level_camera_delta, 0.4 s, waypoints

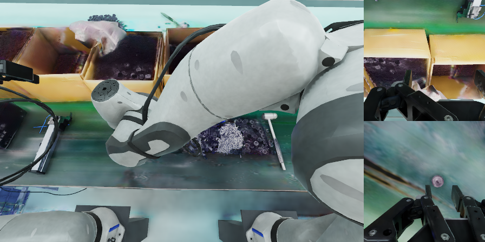R -176 655 247, 0 100 0, -87 0 -48, 34. L -406 333 291, 1 89 46, -100 1 0, 88. Camera 713, 0 89 47, 100 0 0

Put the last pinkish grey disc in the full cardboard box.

R500543500500500500499 L500500500
